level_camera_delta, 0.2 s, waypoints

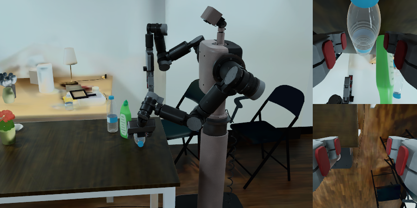R -42 708 2213, 1 100 2, -9 -2 100, 106. L -101 849 1798, -10 61 78, -99 1 -13, 91. Camera 896, 0 34 94, 100 0 0

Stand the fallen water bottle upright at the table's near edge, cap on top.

R500500500 L500512505500500499499
